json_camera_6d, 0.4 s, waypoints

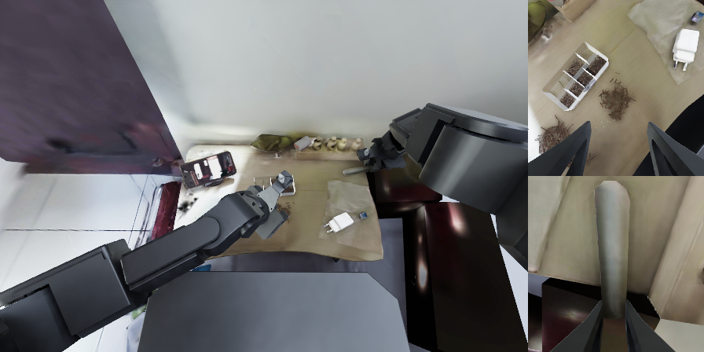R 351 -29 760, -17 46 87, -22 -88 43, 20. L 23 81 575, 42 7 91, 67 66 -36, 55. Base. Camera 652, 0 -49 -87
{"right": {"position": [0.351, -0.029, 0.760], "rotation": [-0.961, 0.113, -0.253, -0.215, -0.879, 0.426], "gripper": 0.020}, "left": {"position": [0.023, 0.081, 0.575], "rotation": [0.617, -0.752, -0.232, 0.666, 0.656, -0.356], "gripper": 0.055}, "base": [0.000, 0.000, 0.000]}

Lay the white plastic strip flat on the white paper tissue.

{"right": {"position": [0.352, -0.024, 0.761], "rotation": [-0.962, 0.103, -0.253, -0.208, -0.877, 0.434], "gripper": 0.014}, "left": {"position": [-0.001, 0.076, 0.566], "rotation": [0.594, -0.773, -0.223, 0.694, 0.632, -0.344], "gripper": 0.056}, "base": [0.000, 0.000, 0.000]}
